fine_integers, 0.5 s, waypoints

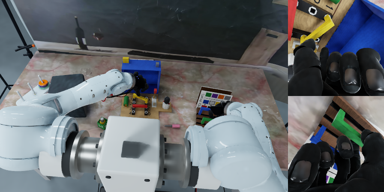R 380 -368 64, -20 26 -94, -97 10 24, 8, tips -21 -132 200, 0 -150 183, -7 -127 124, 12 -123 117, 18 -112 91. L 511 7 87, -10 -24 -97, 92 -39 0, 22, tips -6 131 209, 9 151 197, 4 121 123, 13 120 110, 28 119 94. Camera -191 -32 915, 64 2 -77, 7 -100 3
37953,-36831,6431,-20295,23205,5195,798,-2057,-13236,20022,-25,-15020,18288,-659,-12698,12434,1233,-12303,11685,1838,-11206,9127,51090,726,8659,24809,16468,-3221,2238,-627,13125,20869,879,15083,19709,420,12092,12340,1270,12001,11024,2843,11865,9429

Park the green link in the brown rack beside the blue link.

37963,-36843,5586,-20289,23213,5217,234,-2073,-13246,20020,-36,-15038,18303,-666,-12702,12426,1232,-12303,11684,1836,-11207,9124,51070,733,8648,24811,16475,-3246,2427,-552,13121,20859,909,15014,19659,419,12092,12339,1262,12005,11015,2842,11865,9428
